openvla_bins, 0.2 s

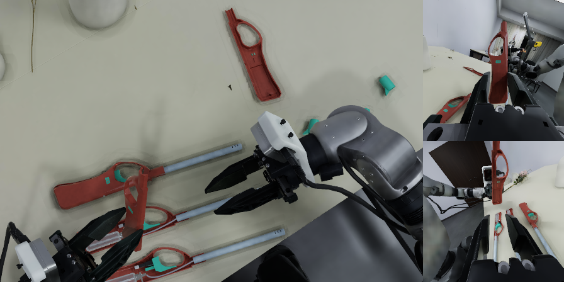R 9 69 702, -91 42 -4, -36 -73 58, 24. L -95 95 678, 74 -67 -3, 58 66 -47, 29. Camera 827, 0 -22 -97

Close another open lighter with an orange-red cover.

132 128 138 143 139 125 74 125 130 138 122 105 144 53
